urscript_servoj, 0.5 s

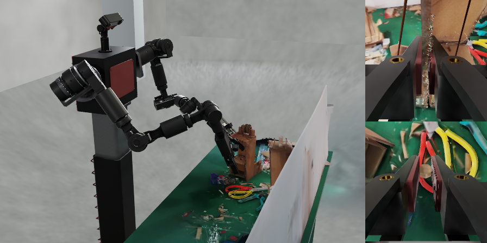R joints -49 85 88 -77 29 86 20, 605 -58 115, 29 31 -91, 24 -94 -25, 13. L joints 72 97 -64 -93 25 50 -44, 593 150 140, 81 -33 -49, -37 -93 1, 4. Camera 932 -1678 948, -32 88 -34, 94 34 0
servoj([-0.8574, 1.4795, 1.5436, -1.3515, 0.5025, 1.5057, 0.3524]) # right
rq_move(217) # right
servoj([1.2538, 1.6913, -1.1186, -1.6269, 0.4302, 0.8643, -0.7750]) # left
rq_move(242) # left

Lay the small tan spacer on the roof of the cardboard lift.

servoj([-0.9268, 1.2686, 1.4344, -1.5846, 0.9023, 1.1459, -0.1254]) # right
rq_move(232) # right
rq_move(251) # left
